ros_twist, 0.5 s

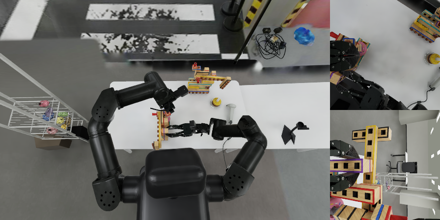R 327 10 222, 0 97 -25, 100 0 -1, 31. L 436 -19 344, 10 -19 -98, -88 -47 0, 0. Camera 47 22 1337, 37 0 -93, -2 -100 -1

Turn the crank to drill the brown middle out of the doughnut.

right_twist: {linear: {x: 0.000, y: 0.000, z: 0.000}, angular: {x: 0.00, y: 0.00, z: 0.00}}
right_gripper: {position: 0.000}
left_twist: {linear: {x: -0.027, y: 0.017, z: -0.001}, angular: {x: 0.00, y: 0.00, z: 0.00}}
left_gripper: {position: 0.000}
